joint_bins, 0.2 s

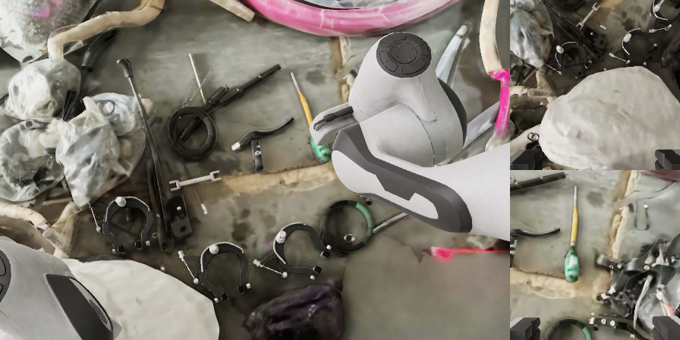R joints 27 11 -19 -133 6 143 51, 519 -161 183, 1 0 -100, -4 -100 0, 78. L joints 27 -15 -9 -140 -3 125 125, 430 367 313, 0 0 -100, -87 -50 0, 77. Camera 284 145 1176, 23 -10 -97, -40 -92 0

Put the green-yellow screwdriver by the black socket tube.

129 128 127 128 128 128 128 254 128 128 128 128 128 128 128 255
